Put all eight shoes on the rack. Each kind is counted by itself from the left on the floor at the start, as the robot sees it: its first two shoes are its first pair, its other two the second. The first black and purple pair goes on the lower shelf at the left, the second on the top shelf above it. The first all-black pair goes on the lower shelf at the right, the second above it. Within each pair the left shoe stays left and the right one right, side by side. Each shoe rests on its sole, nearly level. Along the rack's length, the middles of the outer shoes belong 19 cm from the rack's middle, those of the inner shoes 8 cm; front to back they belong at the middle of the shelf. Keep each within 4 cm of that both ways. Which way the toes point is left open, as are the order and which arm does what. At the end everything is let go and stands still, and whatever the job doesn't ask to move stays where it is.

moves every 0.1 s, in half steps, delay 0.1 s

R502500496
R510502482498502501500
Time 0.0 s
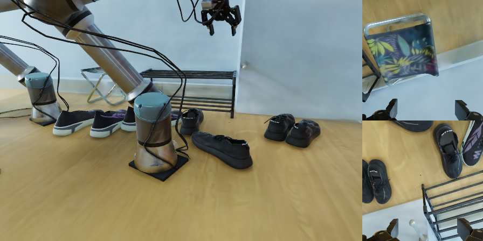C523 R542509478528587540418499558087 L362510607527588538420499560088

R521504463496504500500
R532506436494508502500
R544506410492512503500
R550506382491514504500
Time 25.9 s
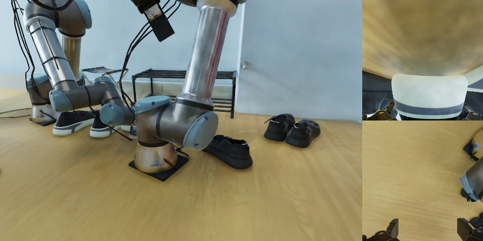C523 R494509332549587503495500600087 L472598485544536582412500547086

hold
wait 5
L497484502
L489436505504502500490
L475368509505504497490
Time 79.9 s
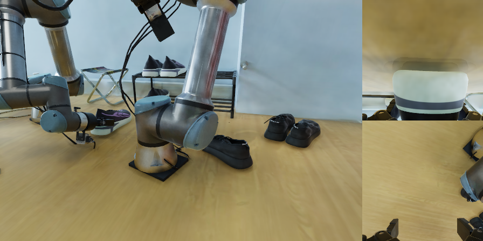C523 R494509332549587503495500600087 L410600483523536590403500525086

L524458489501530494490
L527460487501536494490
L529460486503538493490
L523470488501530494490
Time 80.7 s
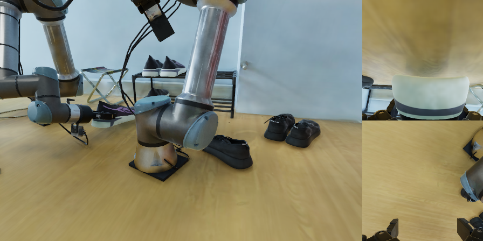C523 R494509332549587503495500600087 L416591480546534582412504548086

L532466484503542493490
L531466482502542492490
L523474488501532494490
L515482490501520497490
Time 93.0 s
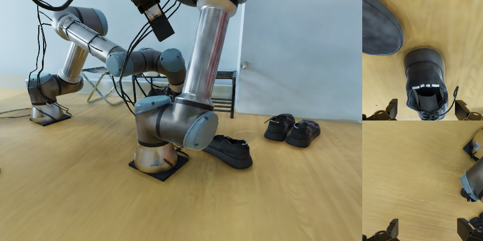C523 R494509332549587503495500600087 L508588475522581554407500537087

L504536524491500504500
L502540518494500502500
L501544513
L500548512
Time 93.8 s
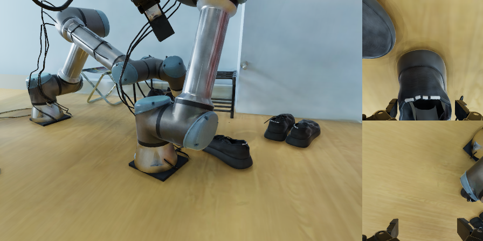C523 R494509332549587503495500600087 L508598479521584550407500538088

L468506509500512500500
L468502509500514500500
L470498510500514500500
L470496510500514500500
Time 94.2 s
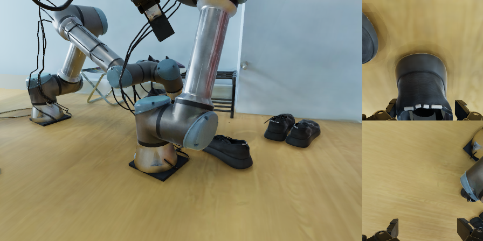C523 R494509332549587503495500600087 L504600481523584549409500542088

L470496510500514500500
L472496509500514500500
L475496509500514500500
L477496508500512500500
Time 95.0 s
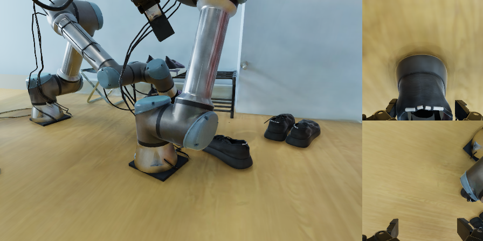C523 R494509332549587503495500600087 L498600483528584547414499552087

L487496506500510500500
L487496506500510500500
L489496505500508500500
L489494505499508498500
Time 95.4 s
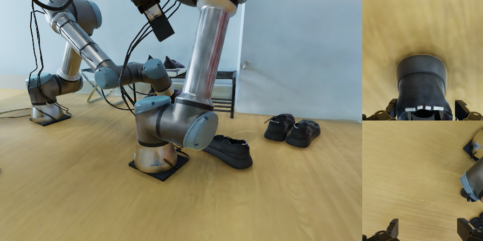C523 R494509332549587503495500600087 L496600484530584546417499555087

L491494504499508498500
L491494504499506498500
L492496503500506500500
L492496503
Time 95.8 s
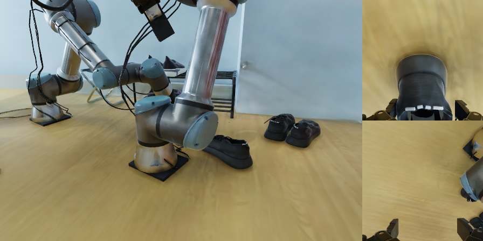C523 R494509332549587503495500600087 L495600484531584544419500558087

L492496503500506500500
L492496503500506500500
L492496503500506500500
L492496503500506500500
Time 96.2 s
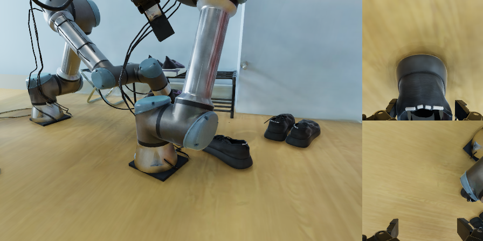C523 R494509332549587503495500600087 L494600485532584544420499560087

L492496503500506500500
L492496503500506500500
L494496502
L497496502
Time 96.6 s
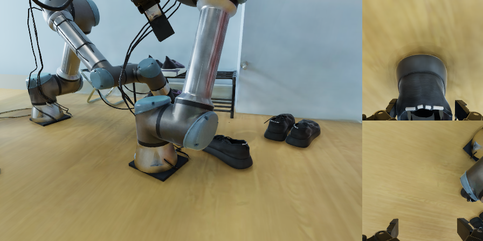C523 R494509332549587503495500600087 L493600485533584543421499562087

L498496501
hold
hold
hold
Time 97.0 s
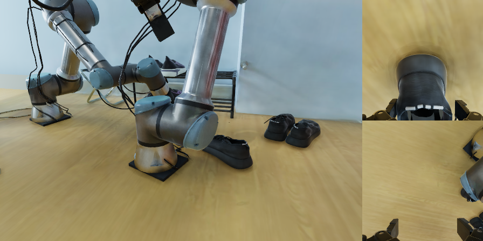C523 R494509332549587503495500600087 L493600486533584543422499563087

hold
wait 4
L504502502506498494500
L509500506513496487500
L516500514525496479500
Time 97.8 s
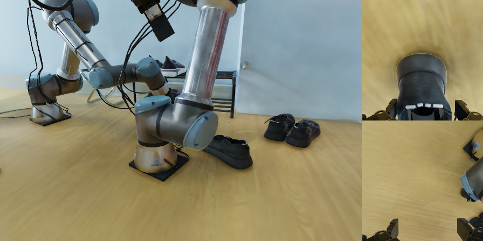C523 R494509332549587503495500600087 L493599486534584543422500562087

L522502519535494473500
L527502528541496468500
L529500534545498466500
L528504532536498472500
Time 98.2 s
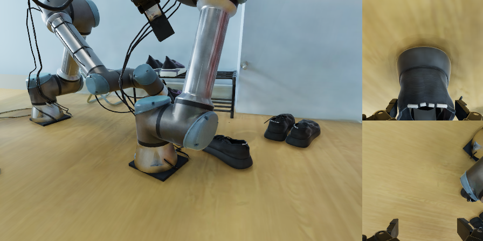C523 R494509332549587503495500600087 L496599488541574554421500561087

L525508531527500480500
L518512524516500487500
L514514517510500493500
L508512512
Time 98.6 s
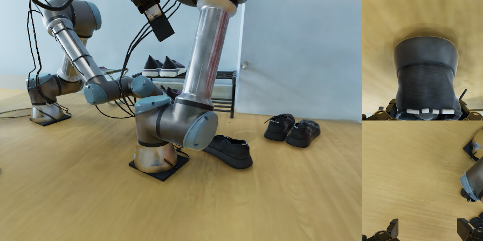C523 R494509332549587503495500600087 L499599491548562562420501560087

L504510509
L502508506502500499460
L500506504500500500460
L499506503500500500460
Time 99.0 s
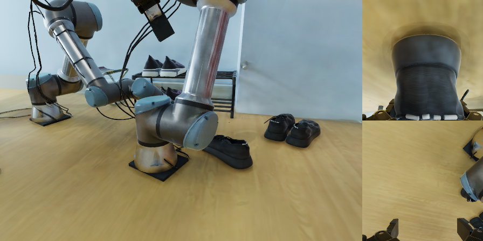C523 R494509332549587503495500600087 L500600492548561563420501560087

L499506503
L501504502501500502460
L501504502501500502460
L501504502501500502460
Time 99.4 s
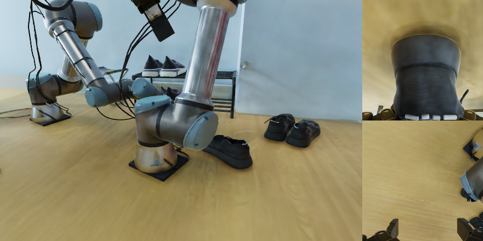C523 R494509332549587503495500600087 L500600492548561563420501560078

L498504501
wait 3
L498492497
L497482492
L495470489
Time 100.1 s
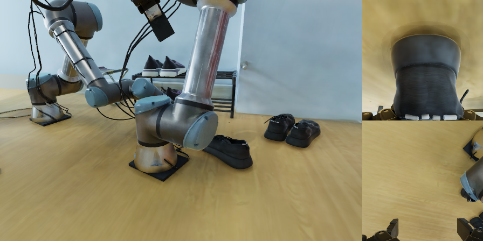C523 R494509332549587503495500600087 L500600492548561563420500560078

L496468486
L499460487501500497490
L499454491502500496490
L501450497504500495490
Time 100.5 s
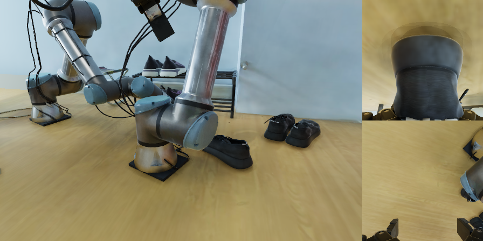C523 R494509332549587503495500600087 L499597492548561564420499560078

L500446504506500494490
L503446508507498493490
L502456506507498496490
L500468504505498497490
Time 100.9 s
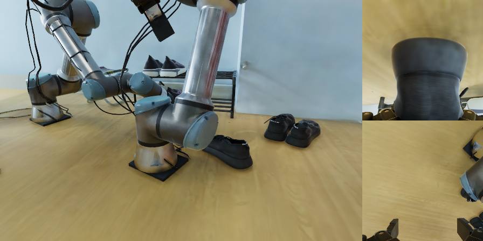C523 R494509332549587503495500600087 L499592492549558565420499560077

L503478501
L502486499
L502490496
L502490496
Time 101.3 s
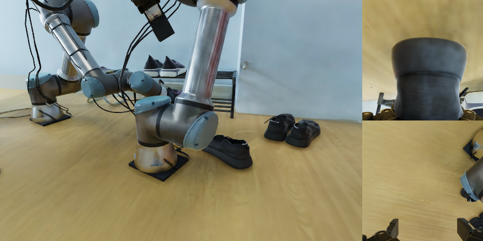C523 R494509332549587503495500600087 L499590493548557567420499560077

L502492496
L501494497
hold
hold
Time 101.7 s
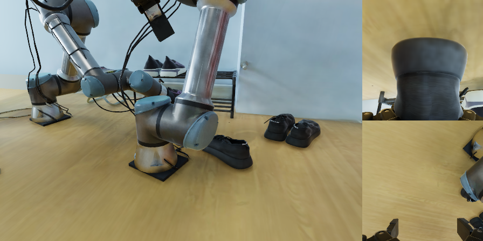C523 R494509332549587503495500600087 L499589492549557567420499560077

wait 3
L515502519500496500490
L551500572500482500490
L593498647498466501490
L627500730498448501490
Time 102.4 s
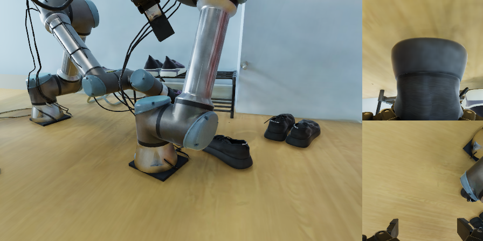C523 R494509332549587503495500600087 L502588496547557568418500557077

L608500704498454501490
L610502746498448501490
L592502752498448501490
L568502701498460501490
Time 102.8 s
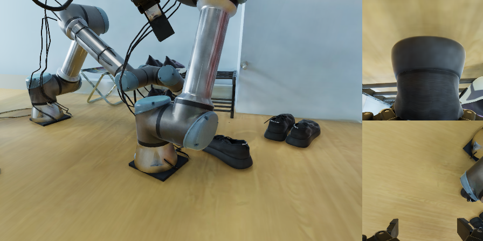C523 R494509332549587503495500600087 L515587520533557575409500541077

L550502673498466501490
L530504612498478501490
L516506568498486501490
L508506538498492501490
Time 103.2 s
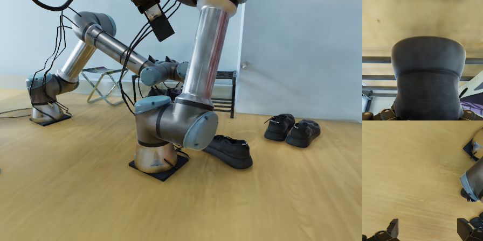C523 R494509332549587503495500600087 L522587541522558579404500526077

L503506519
L501506509
L500506504
L499506503
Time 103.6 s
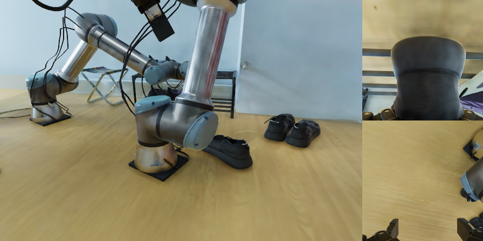C523 R494509332549587503495500600087 L523587545520558579403500524077

L498504501
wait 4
L499506503500498500490
L502508506497496499490
L503514508497494499490
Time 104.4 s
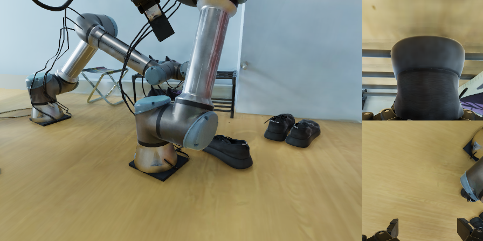C523 R494509332549587503495500600087 L523588545519558579403500524077

L505520511497494499490
L505520511
L504520509
L503514508500498500514
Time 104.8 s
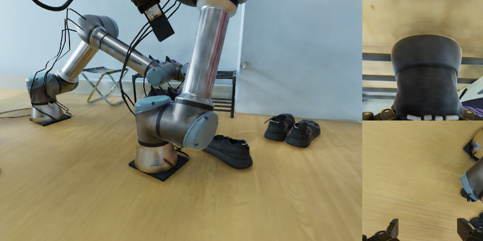C523 R494509332549587503495500600087 L523590546518559579402500522077

L500512504500500500511
L500510504500500500511
L499508503500500500511
L499508503498500501511
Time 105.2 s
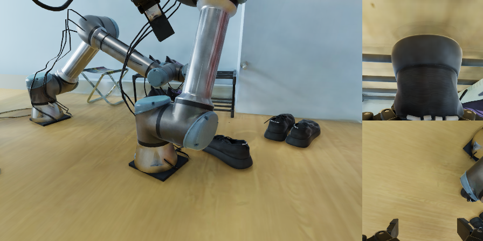C523 R494509332549587503495500600087 L523591546518559579402501521082

hold
hold
hold
hold
